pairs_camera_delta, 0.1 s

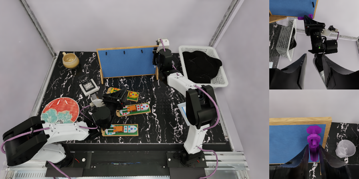R 131 -209 945, -10 -71 70, 99 -8 7, 17. L -50 9 771, 26 -81 53, -15 -57 -81, 29. Camera 889, 2 -54 -84

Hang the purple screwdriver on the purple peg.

R: position x=+0 y=-4 z=+2 rotation rx=+0.1 ry=+0.0 rz=-0.1 grip=-16 | L: position x=+0 y=+0 z=+0 rotation rx=-0.2 ry=-0.1 rz=+0.0 grip=+1
